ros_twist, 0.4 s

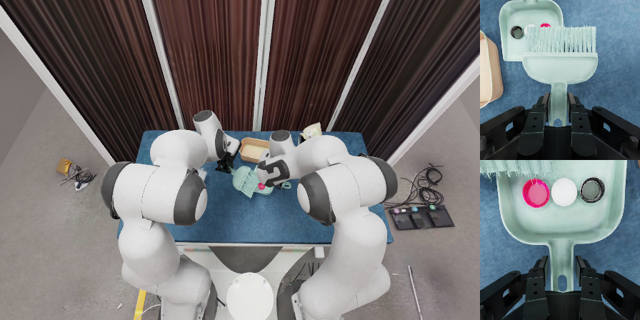R 469 -120 55, -7 -14 -99, 93 -36 -2, 33. L 482 118 145, -4 -26 -97, -94 34 -5, 21. Camera -127 34 1165, 54 3 -84, 6 -100 0

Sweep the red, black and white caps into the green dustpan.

right_twist: {linear: {x: -0.003, y: 0.000, z: -0.002}, angular: {x: 0.02, y: -0.01, z: 0.00}}
right_gripper: {position: 0.000}
left_twist: {linear: {x: -0.121, y: 0.005, z: -0.068}, angular: {x: -0.44, y: 0.17, z: -0.05}}
left_gripper: {position: 0.000}
